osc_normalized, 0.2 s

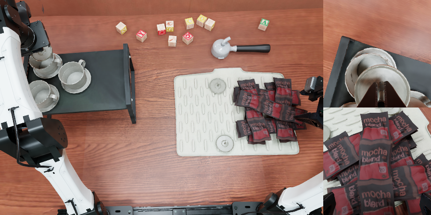R 300 -370 138, 26 58 -77, 91 -41 -1, 83. L 463 394 263, 37 13 -92, 32 -95 -1, 6. Camera 25 36 895, 35 2 -94, -3 -100 -3

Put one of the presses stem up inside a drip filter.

[0.000, 0.000, 0.000, 0.000, 0.000, 0.000, -0.63, 0.001, 0.020, -0.025, 0.000, 0.008, 0.012, 1.00]
